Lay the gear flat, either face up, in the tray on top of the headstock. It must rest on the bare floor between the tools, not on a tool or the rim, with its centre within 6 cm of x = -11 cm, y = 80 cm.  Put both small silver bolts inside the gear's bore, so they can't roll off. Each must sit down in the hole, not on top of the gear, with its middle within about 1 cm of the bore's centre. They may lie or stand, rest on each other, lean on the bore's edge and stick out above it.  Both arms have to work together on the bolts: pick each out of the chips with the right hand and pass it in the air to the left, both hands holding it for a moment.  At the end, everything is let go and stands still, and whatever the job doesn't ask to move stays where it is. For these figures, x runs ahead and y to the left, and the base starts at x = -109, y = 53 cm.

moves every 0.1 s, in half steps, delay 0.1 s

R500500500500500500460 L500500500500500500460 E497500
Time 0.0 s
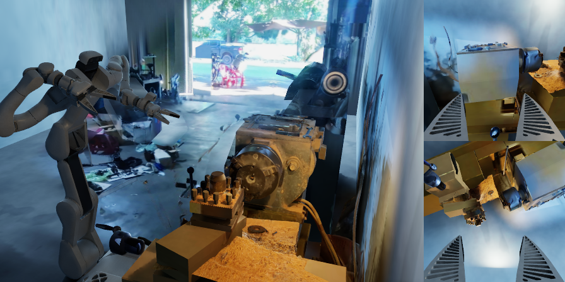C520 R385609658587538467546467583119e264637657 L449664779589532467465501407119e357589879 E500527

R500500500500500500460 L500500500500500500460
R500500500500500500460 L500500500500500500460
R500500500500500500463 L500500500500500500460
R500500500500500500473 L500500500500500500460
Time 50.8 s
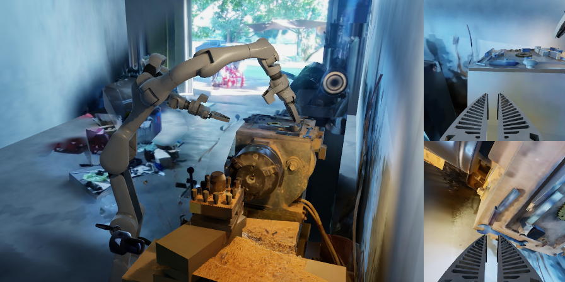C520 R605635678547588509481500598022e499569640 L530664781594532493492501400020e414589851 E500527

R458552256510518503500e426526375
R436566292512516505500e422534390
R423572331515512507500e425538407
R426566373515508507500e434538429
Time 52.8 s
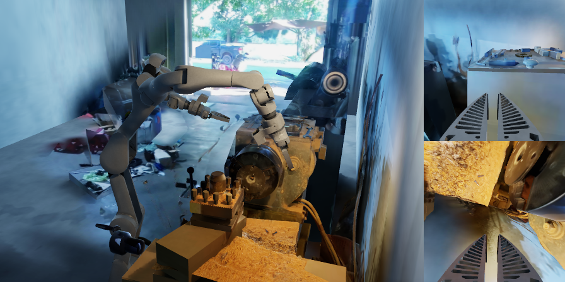C520 R586665610540591508494494600022e478581608 L530664781594532493492501400020e414589851 E500527

R477710438462462523500e556560528
R454720451462450529500e557570532
R432714473469442534500e551574532
R419690488475442536500e542572531
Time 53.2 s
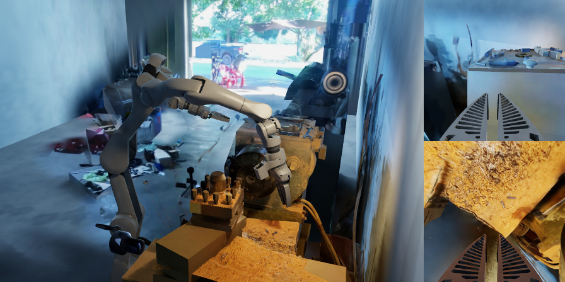C520 R580704597525597492465516592022e487591613 L530664781594532493492501400020e414589851 E500527

R420650500482450533500e532560526
R442596506492468523500e519540519
R474542506499488510500e509520507
R492514503
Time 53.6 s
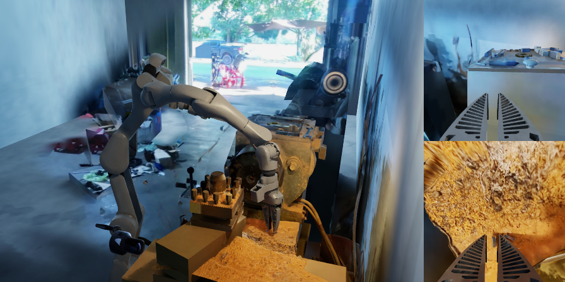C520 R568729595509599487437516576022e492601617 L530664781594532493492501400020e414589851 E500527

R498506500
R498504502
R498504502
R498504502
R498504502
R498504502
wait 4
R500502500
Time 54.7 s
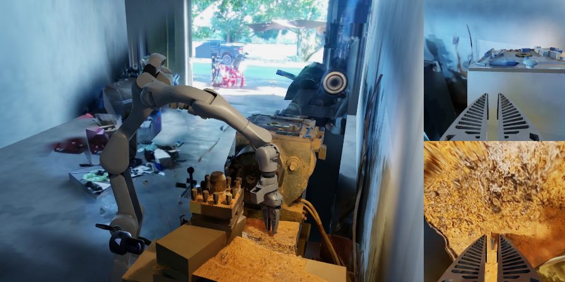C520 R567730595509599487437516576022e492602617 L530664781594532493492501400020e414589851 E500527

R502504500
R504504500498498500500
R504504500
R506504502
R506504500
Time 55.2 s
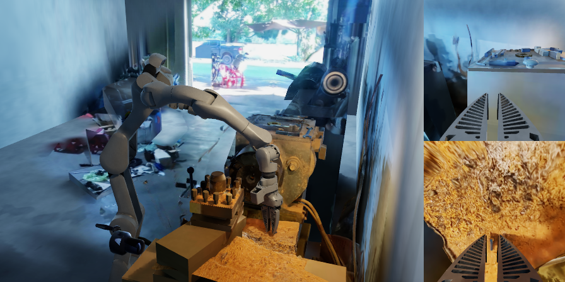C520 R567731596508599486436516575022e493603618 L530664781594532493492501400020e414589851 E500527

R506502500
R504502498
R502504498
R502506500
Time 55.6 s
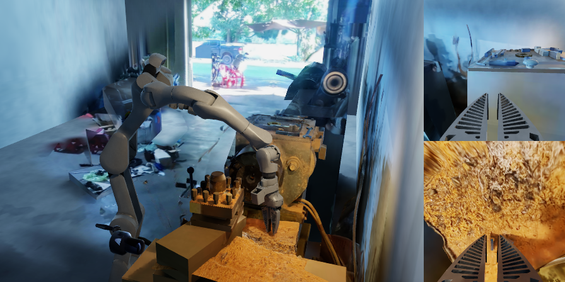C520 R568731596509599486436516575022e493604618 L530664781594532493492501400020e414589851 E500527

R502504500
R504504500
R504504498
R502506498
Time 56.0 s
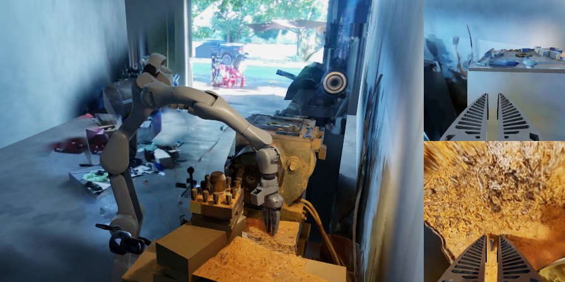C520 R568732596508599486436516575022e493604618 L530664781594532493492501400020e414589851 E500527

R502504500
R504504500
R504502500
R504504500
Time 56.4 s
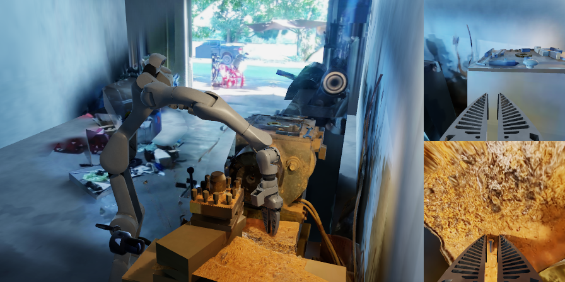C520 R568733596508599486436516575022e493605618 L530664781594532493492501400020e414589851 E500527

R504504500
R502504500
R502504500
R502504500
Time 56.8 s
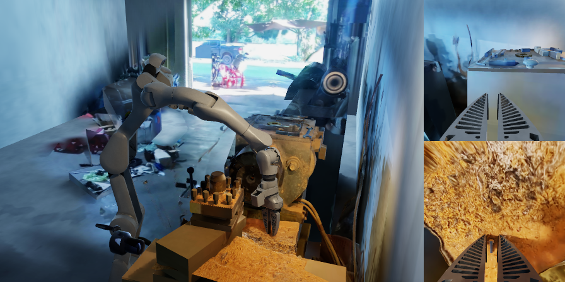C520 R568734596508599486436516575022e494606619 L530664781594532493492501400020e414589851 E500527

R500500500
R500500500
hold
R502498500
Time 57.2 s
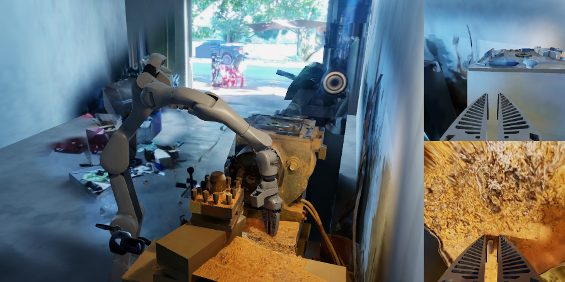C520 R568734596508599486436516575022e493606618 L530664781594532493492501400020e414589851 E500527

R502496500
R502494500
R502494498
R502494496
R502496496
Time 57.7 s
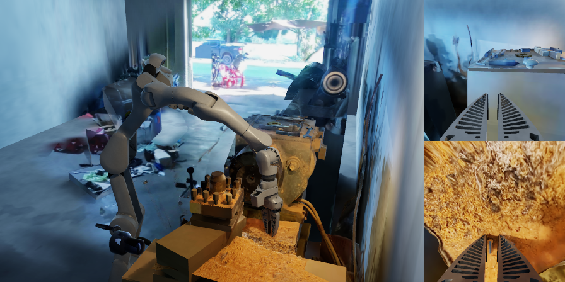C520 R568734596509599486436516575022e493605618 L530664781594532493492501400020e414589851 E500527

R502496496500500500495
R502496496500500500495
R502498496498500500490
R502498496498500500492
R502496494498502500494
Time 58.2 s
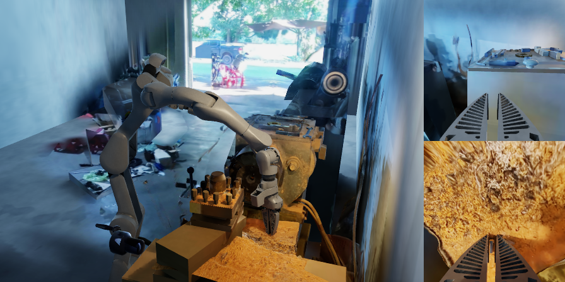C520 R568734596508599487435515575011e493605618 L530664781594532493492501400020e414589851 E500527

R502498494498502500495
R502498496500500500495
R500500496500500500495
R500500496500500500505
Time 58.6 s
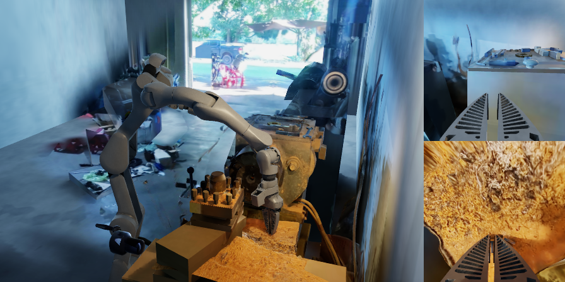C520 R568734596508599487436516575008e494605619 L530664781594532493492501400020e414589851 E500527

R500500494
R500500494
R498500494
R498500494
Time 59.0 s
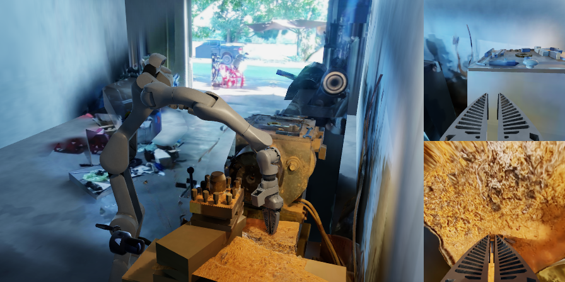C520 R568734596508599487435515575008e494605619 L530664781594532493492501400020e414589851 E500527

R500500494
R500498496
R500500496
R500500496
R502498494
R502498494
R502498494
R500498496
R500500496
R500500496
R500498494
R500498494
R502498494
R502498494
R502498496
R500498496
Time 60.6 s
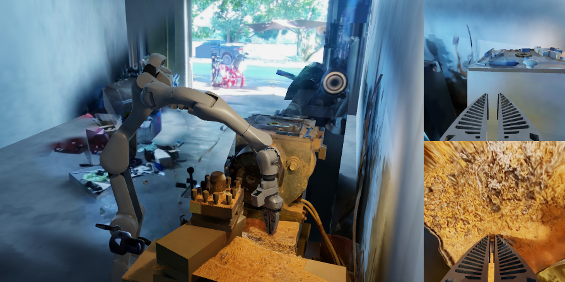C520 R568734596508599487435515575008e494605618 L530664781594532493492501400020e414589851 E500527

R500498496
R502498496
R502498494
R502498494
R502498494
R502498494498502498514
R502498494498502498509
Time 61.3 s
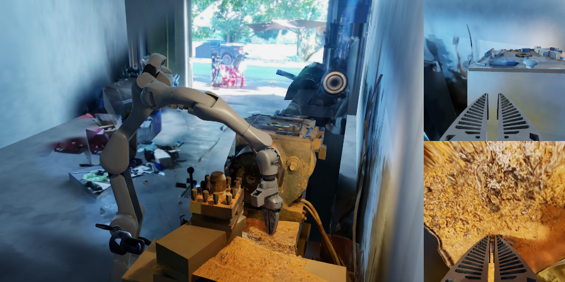C520 R568734596508599486435516575011e493605618 L530664781594532493492501400020e414589851 E500527

R502498498500502500505
R504496498
hold
hold
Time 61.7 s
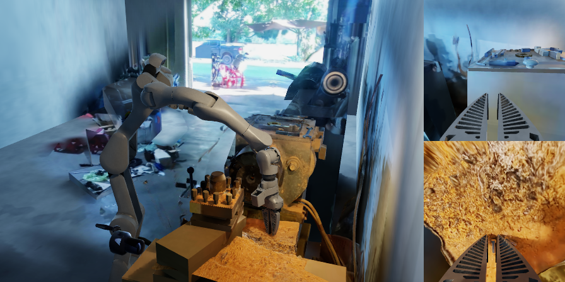C520 R568733595509599486436516575016e493605618 L530664781594532493492501400020e414589851 E500527

R498504502
R500504500
R500504500
R500504502
R500504504
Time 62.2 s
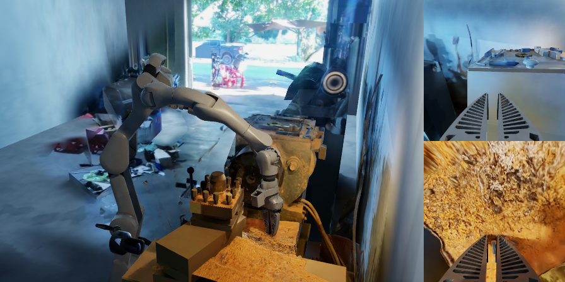C520 R568734595508599486436516575016e494606619 L530664781594532493492501400020e414589851 E500527

R502504504
R502504502
R502506504
R502506504
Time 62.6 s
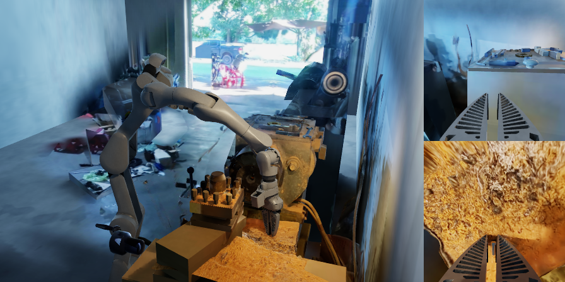C520 R568735595508599486436516575016e494606619 L530664781594532493492501400020e414589851 E500527

R500500500
hold
R500498500
hold
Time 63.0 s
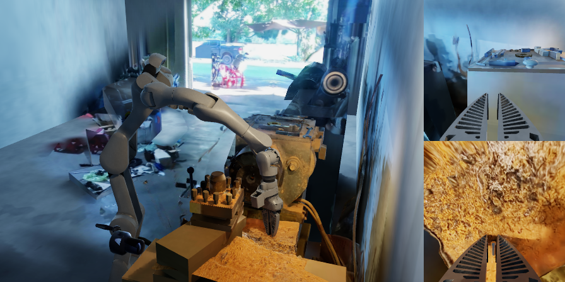C520 R568735595508599486436516575016e493606619 L530664781594532493492501400020e414589851 E500527

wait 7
R502502502
R504500504
R504500504
R504500506
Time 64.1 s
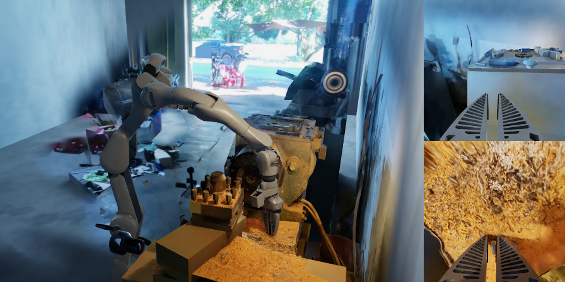C520 R568734595509599486436516575016e493606619 L530664781594532493492501400020e414589851 E500527

R504500506
R502502506
R498506504
R496508504
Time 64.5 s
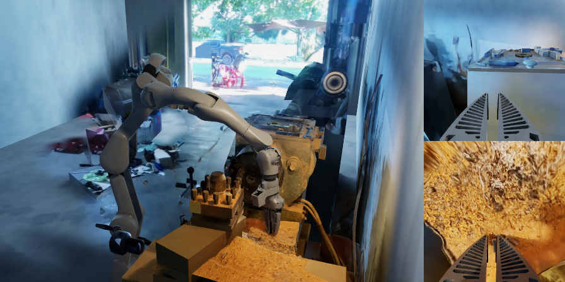C520 R569733595509599486436517575016e494606619 L530664781594532493492501400020e414589851 E500527

R496510504
R498510504
R498508504500500502495
R498506504500500502495
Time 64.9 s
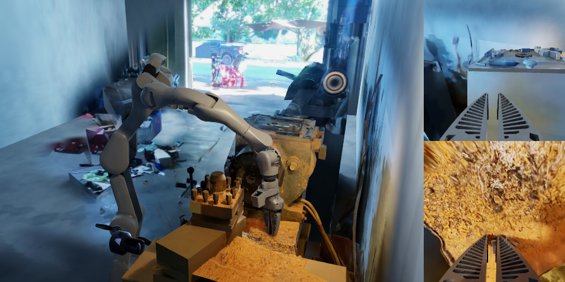C520 R569734595509599486436516575015e494607619 L530664781594532493492501400020e414589851 E500527

R498506504500500500494
R498506504500500500495
R496504504500500502495
R498504504500500502495
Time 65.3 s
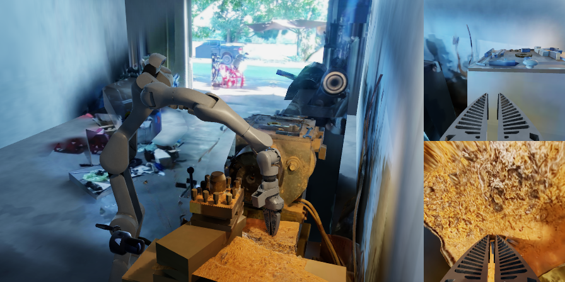C520 R569734595509599486436517575009e494607619 L530664781594532493492501400020e414589851 E500527

R496504502500500502495
R496506502500500502505
R496506502
R496506502
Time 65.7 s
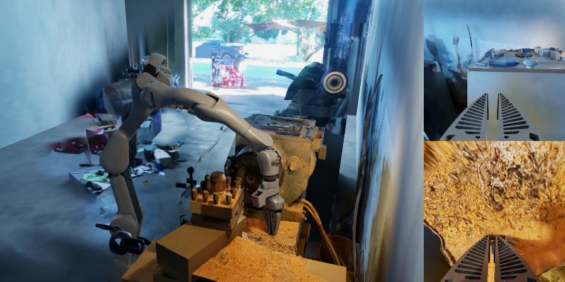C520 R569734595509599486436517575009e494607620 L530664781594532493492501400020e414589851 E500527

R494504502
R496504502
R496504502
R496504502
R496504502
R498482500
R498458498
R509420491500496496500
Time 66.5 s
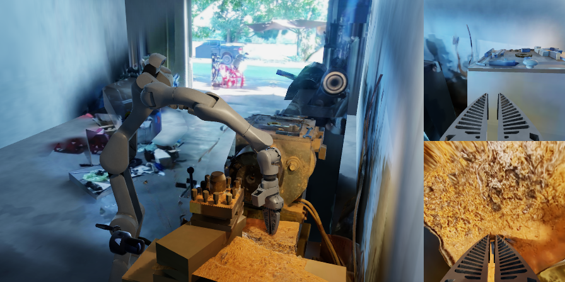C520 R568731596508599486436515575009e493603618 L530664781594532493492501400020e414589851 E500527

R519394489499492492500
R531382490501488488500
R535382489501486488500
R538382495501484486500e458448471
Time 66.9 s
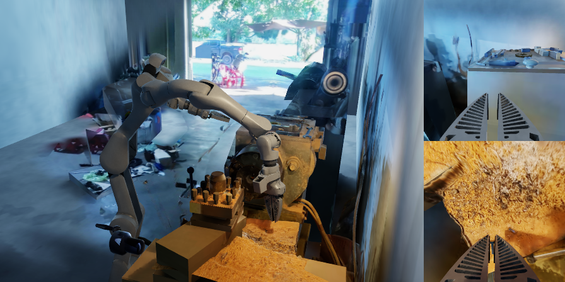C520 R571714594513598487432518571009e489592615 L530664781594532493492501400020e414589851 E500527

R538382497501484484500e454454471
R530388502503484484500
R533386510503478482500
R534384523502474480500
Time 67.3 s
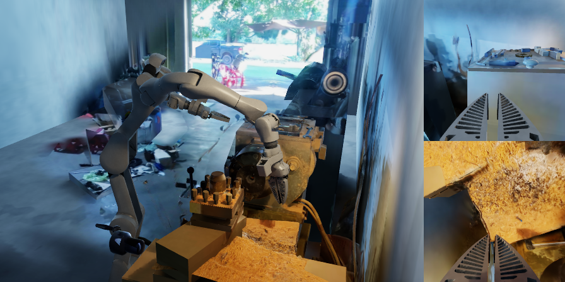C520 R577692594524597490426525562009e480582609 L530664781594532493492501400020e414589851 E500527

R532384532502472478500
R531390538502472476500e433488467
R529394542502470474500e433504467
R521404544504472476500
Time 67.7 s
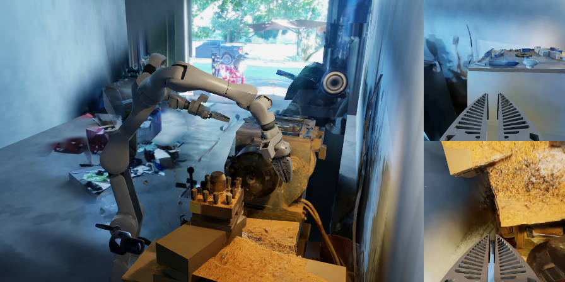C520 R583671600540592497419536547009e468575604 L530664781594532493492501400020e414589851 E500527

R524404546502470476500
R526402546502470476500
R524404546502470476500e460522481
R523404544502470476500e467528484
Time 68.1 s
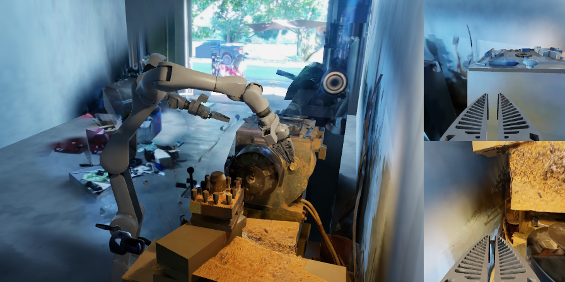C520 R588653609554584509418549530009e458576600 L530664781594532493492501400020e414589851 E500527

R521410545504472476500
R521408543502470476500
R521404543500470476500
R521406543500470476500
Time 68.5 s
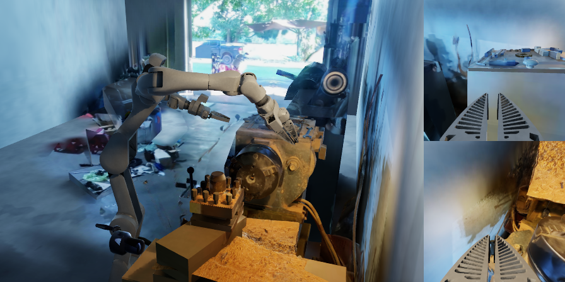C520 R592634619563574523423562514009e454580598 L530664781594532493492501400020e414589851 E500527

R521408541500470476500
R512452521499484486500
R502496502
R500506498
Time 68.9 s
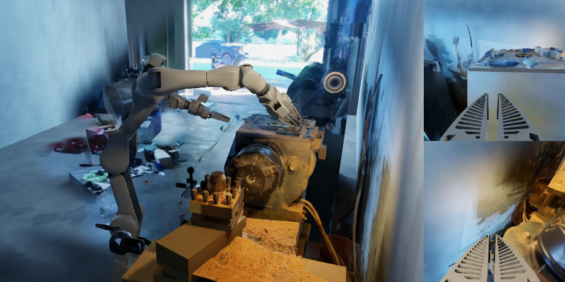C520 R595620626568565534430571503009e454580598 L530664781594532493492501400020e414589851 E500527

R502502496
R502502496
R502500496
R502500494
R502500494
R502500494
R502500496
R502500496
R502500496
R502500494
R502500494
R502500496
R502500496
R502500496
hold
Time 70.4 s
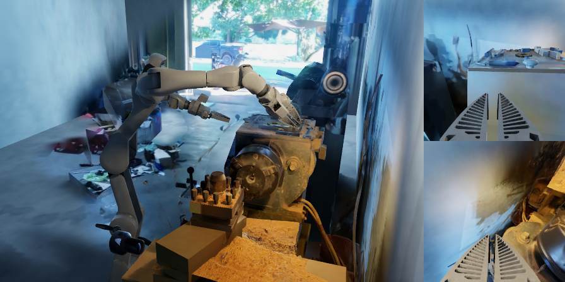C520 R595621625568565533430571503009e454580598 L530664781594532493492501400020e413589851 E500527

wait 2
L504496496500502498500e498502500
L511486485502506496500e492506499
L520474472503512490500e482512497
L527460460505518484500e474520496
L532448451508522479500e467528494
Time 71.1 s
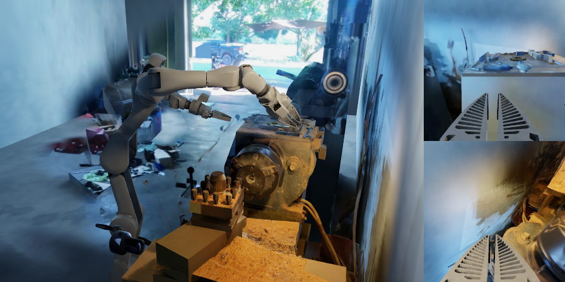C520 R595620625568565533430572503009e454580598 L532660776595527486485503401020e411591850 E500527

L536440445510526479500e461538491
L536436441512528477500e459548489
L532434441514528475500e461562487
L528436442516530475500e465574485
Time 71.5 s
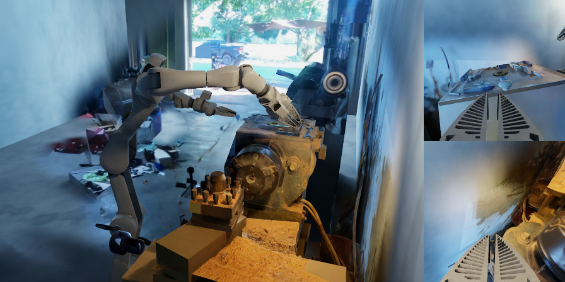C520 R595620625568565533430572503009e454580598 L538648762594515468466513407020e404600849 E500527

L526438448516528477500e469582482
L525442456516526477500e478592480
L519444460516524479500e488598479
L518448467517522481500e498602476
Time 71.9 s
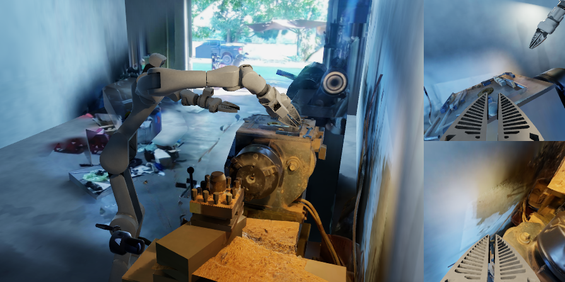C520 R595620625568565533430572503009e454580598 L542638749586507449450529419020e399616845 E500527

L514450471515522483500e512602475
L510452475511520485500e522600474
L509454481509516487500e530594474
L507456483509514489500e538586475
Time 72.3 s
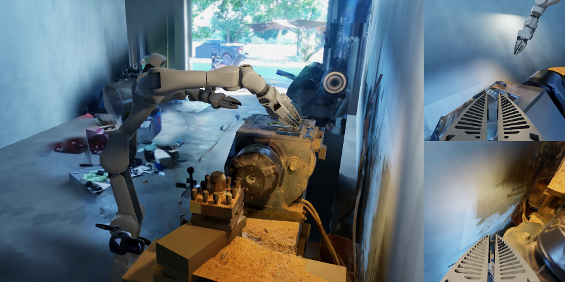C520 R595620625568565533430572503009e454580598 L542629741577505436440542432020e401635841 E500527

L503460486507514491500e542574477
L499464488503512492500e540562477
L499470492504508494500e535550479
L500478496502506496500e529536486
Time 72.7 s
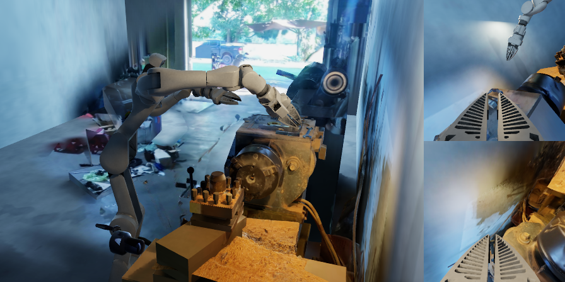C520 R595620625568565533430572503009e454580598 L542623737570504429436548440020e408648836 E500527

L500484498e519522491
L504494502e508510495
hold
hold
